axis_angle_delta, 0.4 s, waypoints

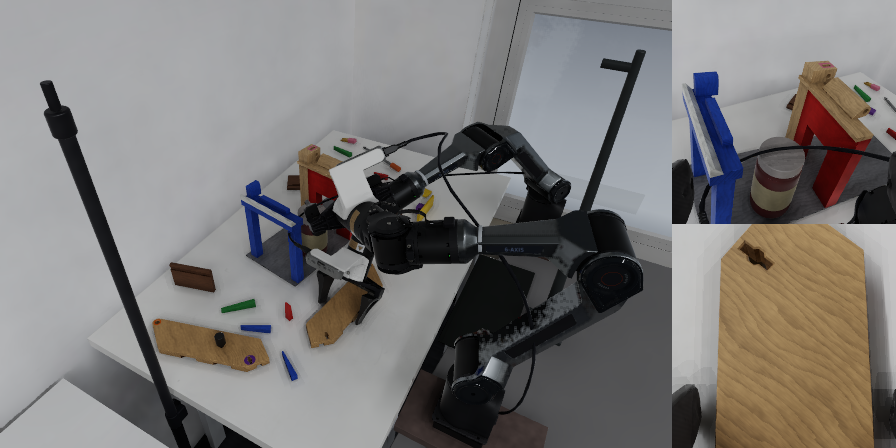R 287 205 17, 7 50 -86, 99 -13 0, 88. L 307 201 293, 75 -59 -28, -56 -80 21, 88. Camera -27 787 775, 38 -68 -63, -87 -49 0

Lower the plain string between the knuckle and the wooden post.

right position: 0.0 0.0 0.2; rotation: 0.83 -0.54 0.14 0.1; gripper: 8.4
left position: 0.0 0.0 0.0
